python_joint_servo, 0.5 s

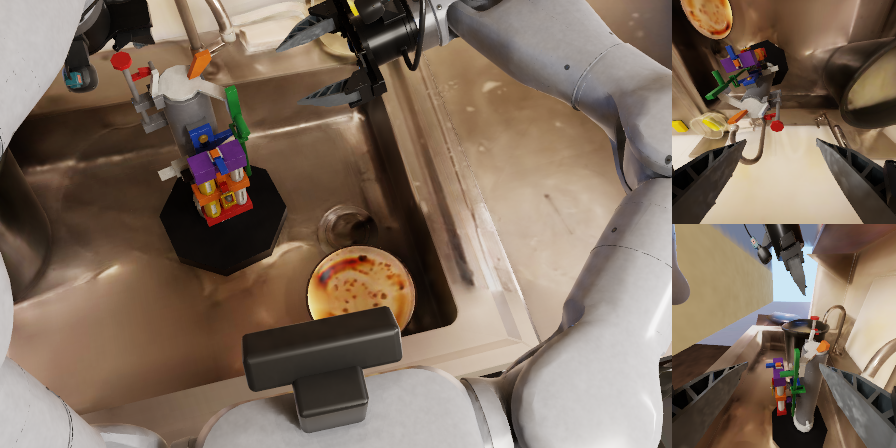R joints 7 -45 -20 -68 89 -8 73, 470 -44 426, -12 97 -21, 99 12 0, 82. L joints -76 -83 79 -91 -7 -51 -18, 494 171 502, 42 0 -91, 0 100 0, 81. Camera -71 19 1115, 43 -9 -90, -21 -98 0
right.servo_j([0.131, -0.794, -0.344, -1.192, 1.548, -0.139, 1.280])
right.gripper.move(0.082)
left.servo_j([-1.326, -1.449, 1.372, -1.582, -0.120, -0.889, -0.307])
left.gripper.move(0.081)

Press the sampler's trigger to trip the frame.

left.servo_j([-1.357, -1.416, 1.351, -1.602, -0.132, -0.900, -0.352])
left.gripper.move(0.082)
